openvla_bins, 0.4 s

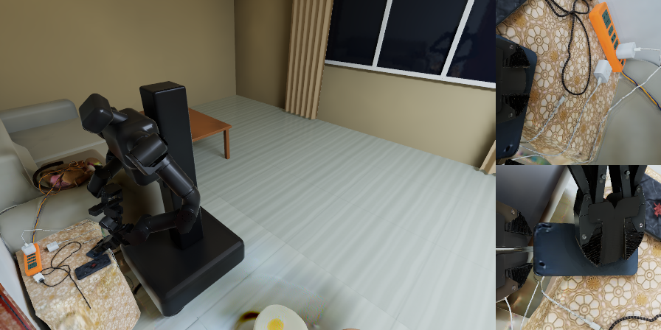R -717 369 1419, -9 95 29, -94 -18 30, 7. L -762 416 1328, -84 38 38, 16 -50 85, 0. Camera 1065, 0 -86 -52

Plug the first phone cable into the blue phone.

130 125 132 128 128 128 0 128 128 129 127 128 127 0
